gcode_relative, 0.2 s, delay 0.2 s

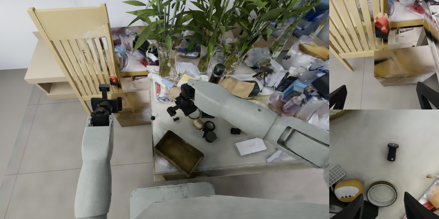R 531 -94 537, -2 2 -100, 89 45 -1, 51. L 596 288 611, 78 8 -62, -1 -99 -14, 89. Base. Head -6 63. Camera 162 52 1324, 44 -5 -90, -10 -100 1

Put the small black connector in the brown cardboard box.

T1 G91 G1 X-2.9 Y4.6 Z-19.9 A0.1 B0.0 C0.0 S45.5
M100 (base) 0.0 0.1 0.1
